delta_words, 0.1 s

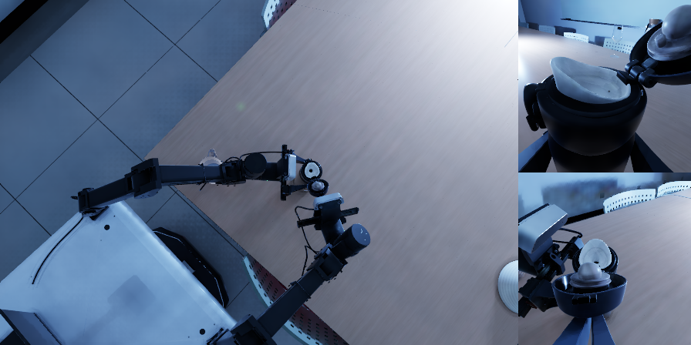R 170 1127 144, -22 39 90, 97 2 22, 0. L 147 1192 214, 99 10 -4, -4 -1 -100, 66. Camera 1341, 0 98 18, 100 0 0

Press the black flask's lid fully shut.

R up 20 away 8 cw 1 L right 0 tipaway 0 close 16
